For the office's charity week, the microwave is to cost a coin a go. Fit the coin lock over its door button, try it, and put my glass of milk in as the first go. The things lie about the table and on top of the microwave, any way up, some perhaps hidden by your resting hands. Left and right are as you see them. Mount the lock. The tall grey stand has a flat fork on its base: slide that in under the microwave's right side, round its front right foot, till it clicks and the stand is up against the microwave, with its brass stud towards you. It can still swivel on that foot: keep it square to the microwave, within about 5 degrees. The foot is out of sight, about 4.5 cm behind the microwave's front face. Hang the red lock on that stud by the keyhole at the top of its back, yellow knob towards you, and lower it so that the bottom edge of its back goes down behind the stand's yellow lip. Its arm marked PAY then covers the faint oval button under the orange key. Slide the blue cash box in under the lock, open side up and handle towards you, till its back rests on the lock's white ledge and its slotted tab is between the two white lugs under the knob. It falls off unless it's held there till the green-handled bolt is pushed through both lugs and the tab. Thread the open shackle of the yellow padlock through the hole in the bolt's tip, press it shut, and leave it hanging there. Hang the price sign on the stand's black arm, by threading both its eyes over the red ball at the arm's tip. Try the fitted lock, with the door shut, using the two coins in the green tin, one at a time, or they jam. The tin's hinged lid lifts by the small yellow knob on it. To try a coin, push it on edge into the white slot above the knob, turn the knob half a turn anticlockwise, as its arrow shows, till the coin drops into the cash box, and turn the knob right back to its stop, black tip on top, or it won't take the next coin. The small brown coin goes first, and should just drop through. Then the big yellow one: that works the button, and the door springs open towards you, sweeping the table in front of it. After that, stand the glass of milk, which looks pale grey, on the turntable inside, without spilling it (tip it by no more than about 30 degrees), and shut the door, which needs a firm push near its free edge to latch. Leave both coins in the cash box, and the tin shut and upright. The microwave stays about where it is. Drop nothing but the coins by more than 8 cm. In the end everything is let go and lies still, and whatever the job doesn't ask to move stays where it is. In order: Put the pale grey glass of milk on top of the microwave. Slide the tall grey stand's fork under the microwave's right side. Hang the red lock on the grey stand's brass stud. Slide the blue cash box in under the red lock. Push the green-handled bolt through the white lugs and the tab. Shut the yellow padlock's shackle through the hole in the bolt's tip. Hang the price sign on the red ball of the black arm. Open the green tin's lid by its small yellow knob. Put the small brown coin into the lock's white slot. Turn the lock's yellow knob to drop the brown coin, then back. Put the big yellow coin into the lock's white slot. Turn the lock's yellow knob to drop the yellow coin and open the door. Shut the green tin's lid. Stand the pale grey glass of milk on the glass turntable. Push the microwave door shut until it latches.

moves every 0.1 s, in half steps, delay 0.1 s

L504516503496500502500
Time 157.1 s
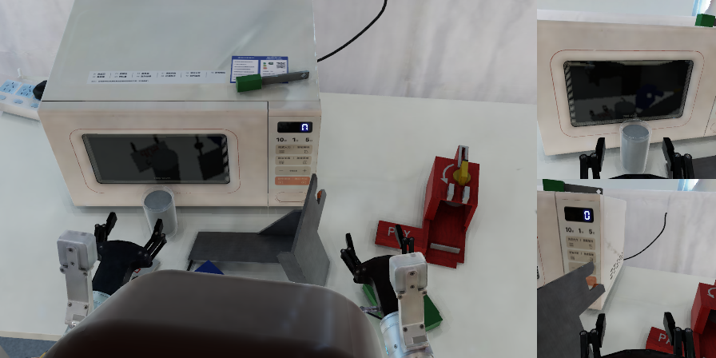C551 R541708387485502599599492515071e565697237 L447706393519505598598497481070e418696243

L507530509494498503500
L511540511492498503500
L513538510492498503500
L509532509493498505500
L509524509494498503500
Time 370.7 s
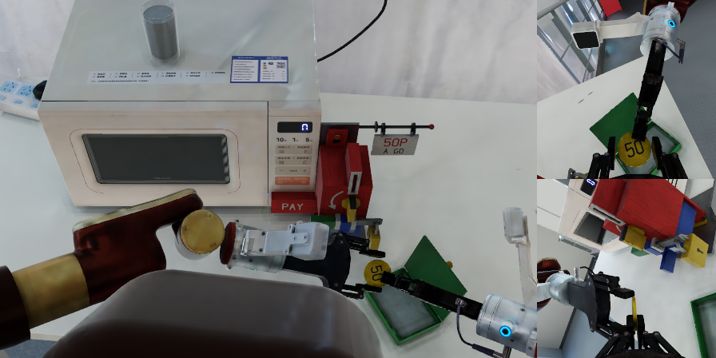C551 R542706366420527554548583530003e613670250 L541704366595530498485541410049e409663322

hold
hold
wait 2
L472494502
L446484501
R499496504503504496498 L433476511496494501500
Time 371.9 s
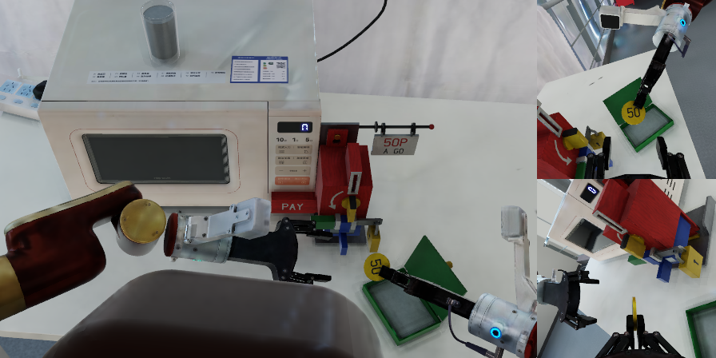C551 R541705368427530562558575531003e613670247 L520698370595532506495532405056e392657315

R491488507513514488498 L440472520488480502500e457490463
R489490509512514486498 L438472520486478500500e459490461
R489490509512512486498 L438474518486478500500
R489488507514512486498 L438476520486480502500
R489490507514514486498 L438474520486480502500
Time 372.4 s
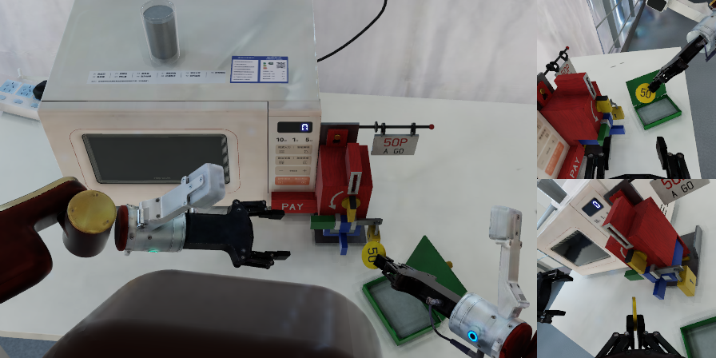C551 R540702371439530573570564532003e611671244 L506692375592534518512521403056e382653306

R485490506513514488498 L438474522486480502500
R485490508513512488498 L438472522486480502500
R487490508512512486498 L436470522486478502500
R489490509512514486498 L438472522488480502500
R485484512516516486498 L444474519490482501500
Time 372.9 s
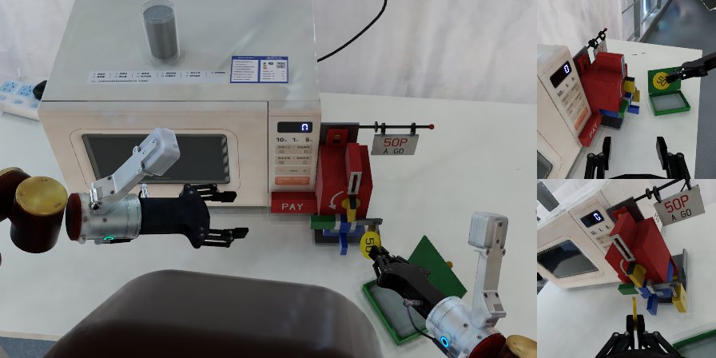C551 R538700374455528585583548528003e607675242 L488685380587539531531506405056e373646298

R484482514520518481498 L444476521488480502500
R480482515520518481498 L467484512494488501500
R480480517520518481498 L491490505
R480480517520520481498
R480482517520520481498
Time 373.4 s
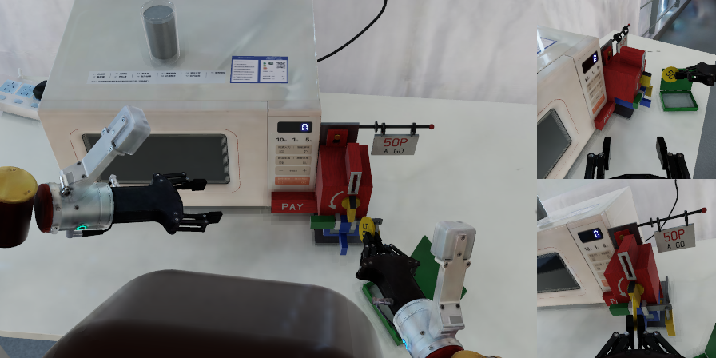C551 R536695378476519595595526519004e600683244 L479682383583542537540500409056e370643293

R480486517520518481498
R482486518520518481498
R484486518518520482498
R484486516516518482498
R486492518511510491498
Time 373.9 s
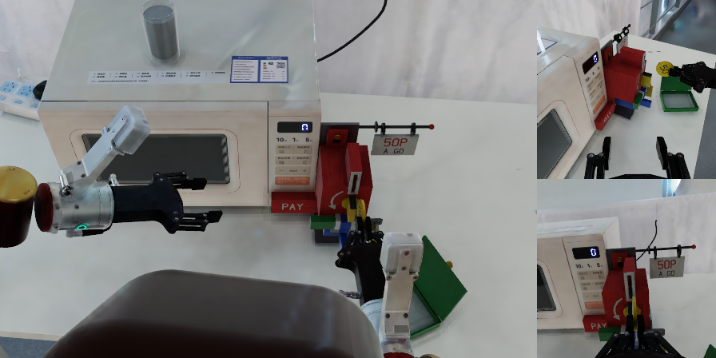C551 R534691382496504600600505504003e590690249 L479681383583542537540500409056e370643293

R492498519
R498498518
R498496516502502498498
R498498516
R498500516
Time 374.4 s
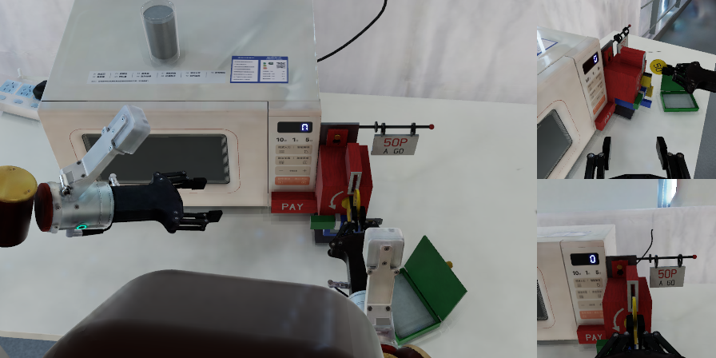C551 R533690386500500600600501500004e586693253 L479681383583542537541500409056e370643293

R497500510
R497500504
hold
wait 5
R501500506
R501498510
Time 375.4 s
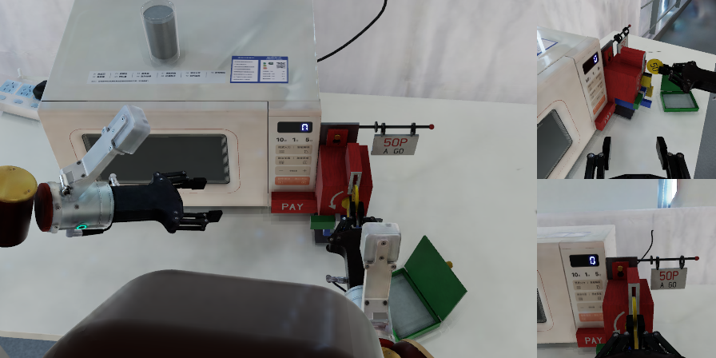C551 R532690388500500600600501500004e585693254 L479681383583542537541500409056e370643293

R502498512
R504498514
R504498518
R505498522
R503498522
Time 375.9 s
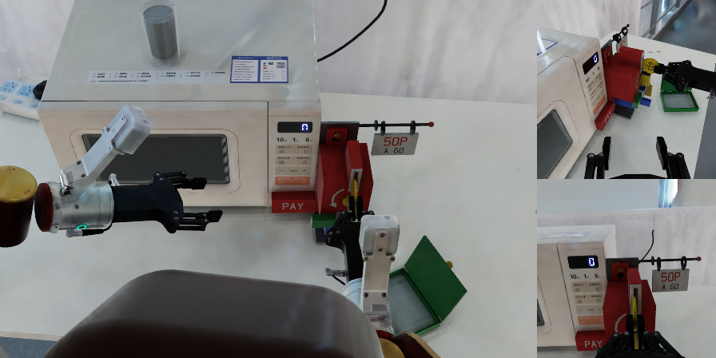C551 R532690391500500600600501500004e584694256 L479681383583542537541500409056e370643293

R501500522
R501502522
R499502524
R499504526
R497506527
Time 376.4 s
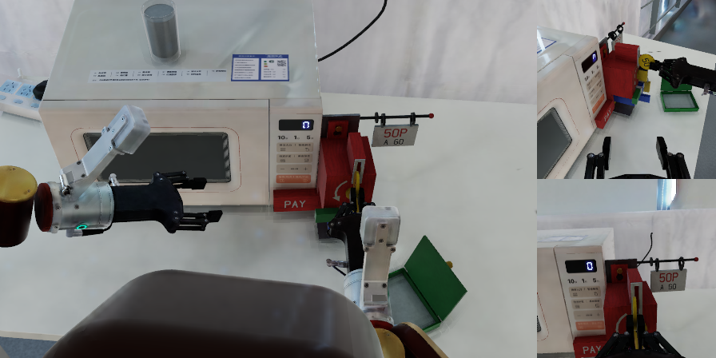C551 R533689394501499600600501499004e583694259 L479681383583542537541500409056e370643293

R495508523
R495508521
R497508521
R497506521
R497506521
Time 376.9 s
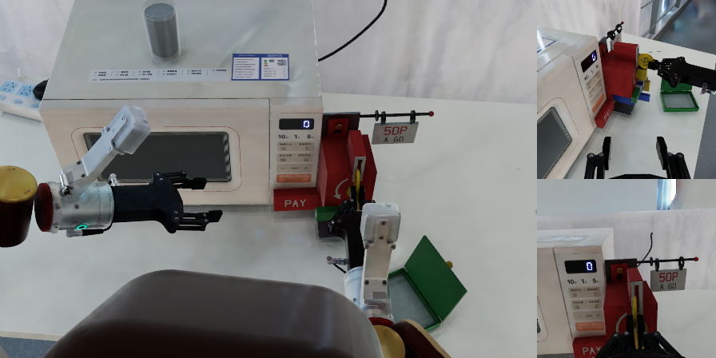C551 R533689395501499600600501499003e583694259 L479681383583542537541500409056e370643293

R494506519
R494506519
R494506519
R494506519
R494506515
R493506511
R493506509
R493506507
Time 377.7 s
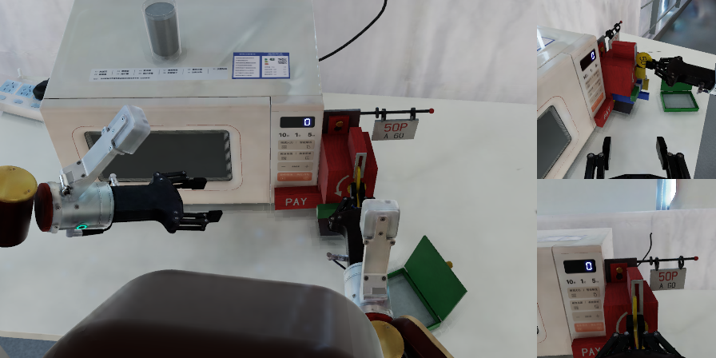C551 R533689396501499600600501499004e582694260 L479681383583542537541500409056e370643293

R493506507
R495506507
R495506507
R495506507
R495506507
R495506507
R495506507
R495506507
R494506503
R494506501
R494506497
R495506495
R495504491
R495502491
R497500490
R499498492
R501496492
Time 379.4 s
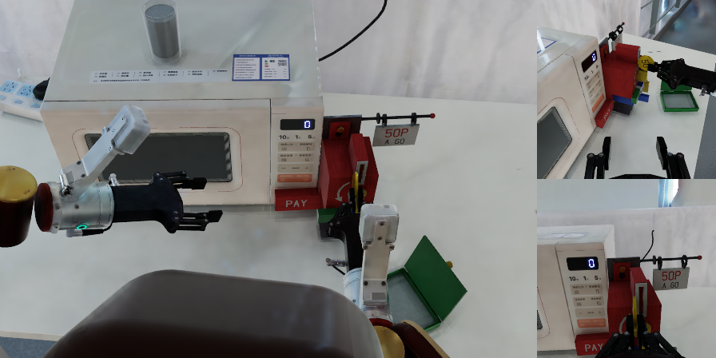C551 R533690395500500600600501500004e583694259 L479681383583542537541500409056e370643293

R501500490
R503500490
R504500487
R506500485
R506500483
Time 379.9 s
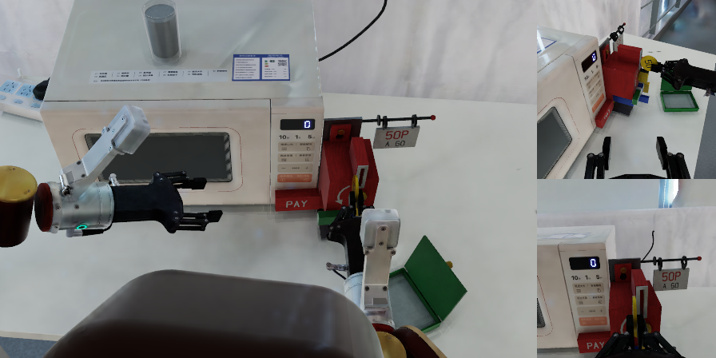C551 R533690392500500600600501500003e584694257 L479681383583542537541500409056e370643293

R506502487
R505500493
R504500498
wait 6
R508500501500496500498
R512504500500492500498
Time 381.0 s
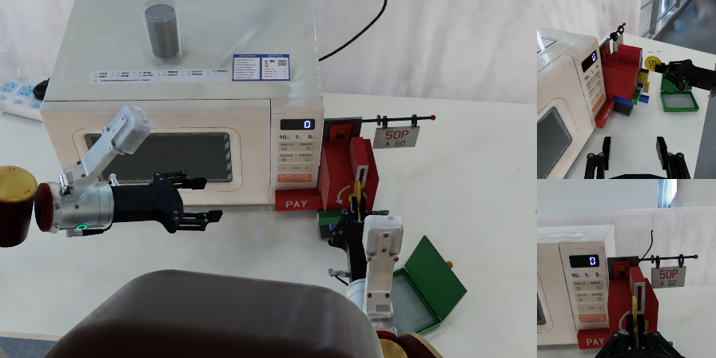C551 R533690391499500600600501501004e585693256 L479681383583542537541500409056e370643293

R516506502502492498498
R514506502500492500498
R510508503
R505502505
R499502508
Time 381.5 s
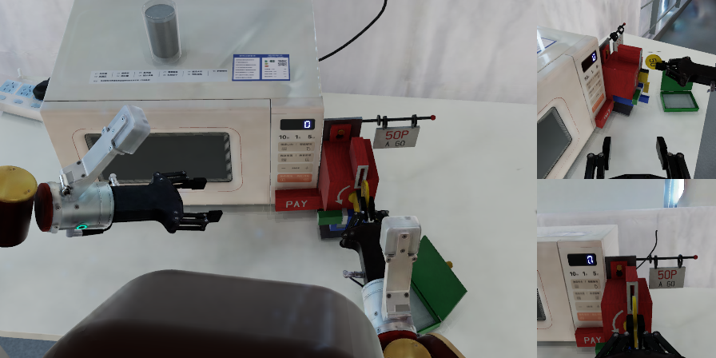C551 R536691391494500600600501506004e589691255 L479681383583542537541500409056e370643293

R497500510
R498500512
R497500508
R499500504
hold
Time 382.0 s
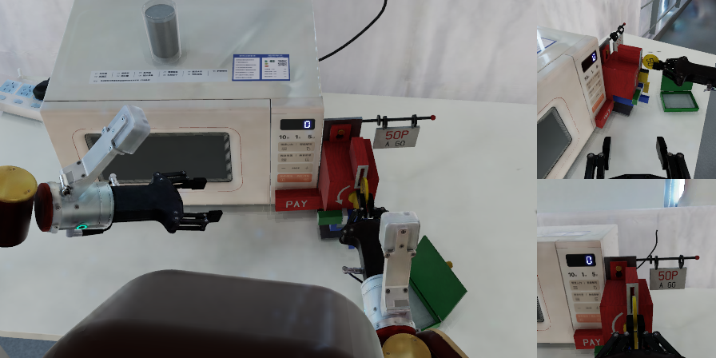C551 R536691393494500600600501506004e589691256 L479681383583542537541500409056e370643293

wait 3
R499500504
R499500506
R499500508
R499500508
R499498504
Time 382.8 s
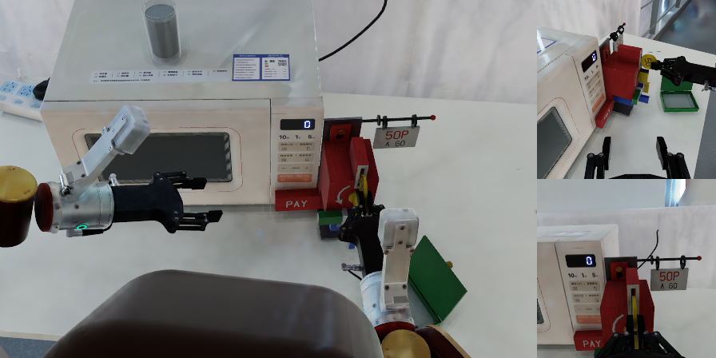C551 R536691394494500600600501506004e588691257 L479681383583542537541500409056e370643293

hold
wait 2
R499498506
R500500512
R500500516
R500500516
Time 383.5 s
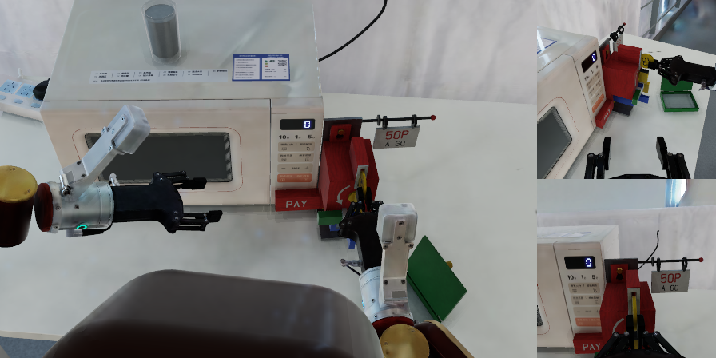C551 R536691396494500600600501506004e588692258 L479681383583542537541500409056e370643293

R500498516
R500500516
R499500510
R499500510
R500500514
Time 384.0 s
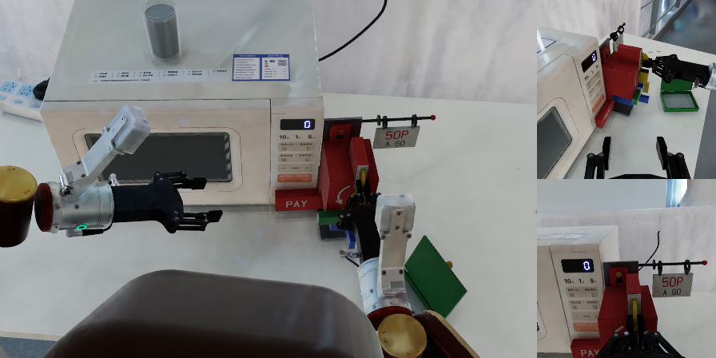C551 R535691399494500600600501506004e586692261 L479681383583542537541500409056e370643293

R499500510
R501500504
hold
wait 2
R500502500500500500514
R500500500500500500509
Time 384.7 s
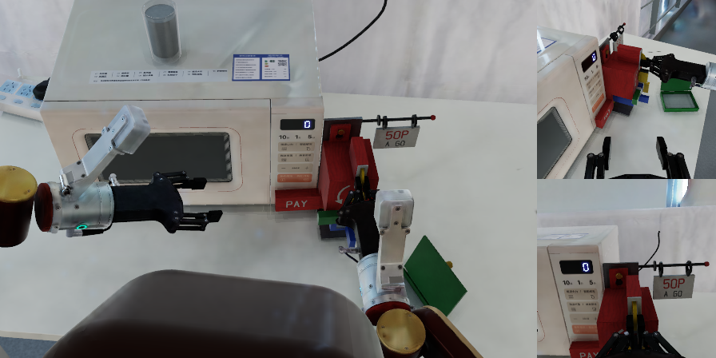C551 R535691401494500600600501506004e586692262 L479681383583542537541500409056e370643293

R500500500500500500506
hold
hold
hold
R501500474 L485492512500490500495
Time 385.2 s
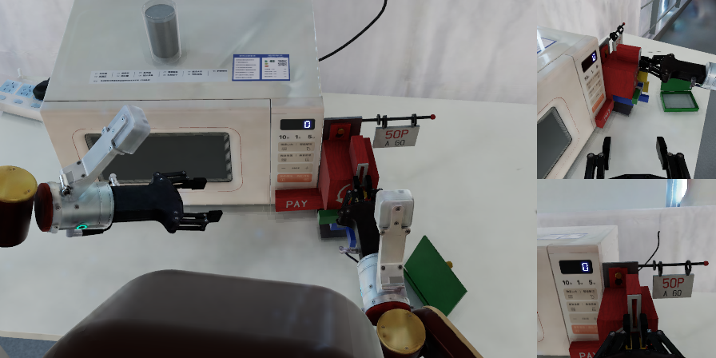C551 R536691401494500600600501506011e586692262 L479681383583542537541500409056e370642293

R503502447 L473484524500482500495
R504508453500500516505 L460474531500472500488
R502514471498500529505 L452468536500466500489
R502510486497500521500 L469476522500480500493
R501508490497500523506 L469478524500480500489
